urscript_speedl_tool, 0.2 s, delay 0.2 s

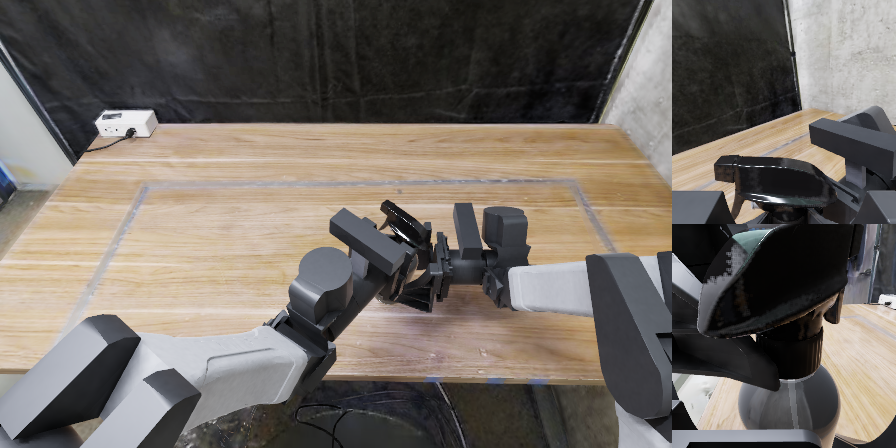R 84 560 388, -99 7 7, 7 3 100, 56. L 96 465 387, 66 -3 75, 75 8 -65, 32. Camera 635, -1 73 69, 100 1 0

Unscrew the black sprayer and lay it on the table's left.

speedl(in_tool([0.000, 0.000, 0.000, 0.00, 0.00, 0.00]), a=5) # right
rq_move(204) # right
speedl(in_tool([0.002, 0.005, 0.002, 0.03, 0.01, 0.00]), a=5) # left
rq_move(255) # left
